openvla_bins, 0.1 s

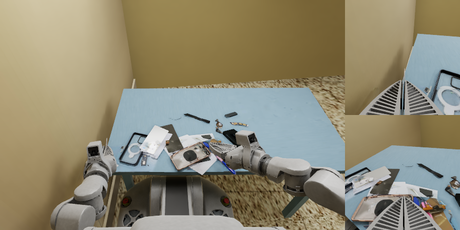R 155 122 884, -54 -13 83, 82 -28 49, 0. L -270 136 900, -17 -25 95, 98 -15 13, 4. Camera 795, 0 -70 -71

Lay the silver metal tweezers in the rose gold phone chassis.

128 128 128 128 128 128 0 161 124 134 128 140 136 0
